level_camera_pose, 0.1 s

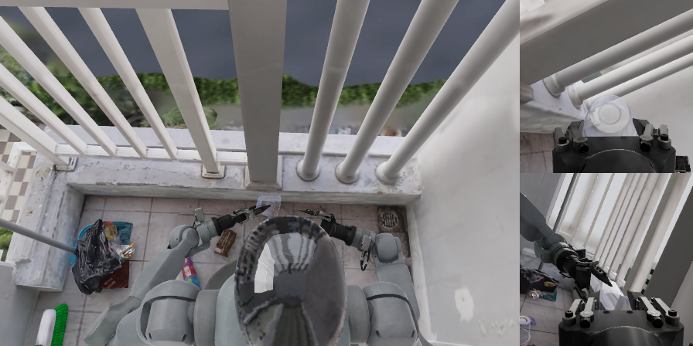R 109 1185 313, -93 1 36, 33 -39 86, 39. L 0 1233 363, 91 9 41, 24 -92 -32, 71. Camera 1555, -1 93 37, 100 1 0
R527796328407501536533461586039 L500808341591509541524408468071

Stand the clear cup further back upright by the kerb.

R526796329406499534532460586034 L503802340590499543512405472056
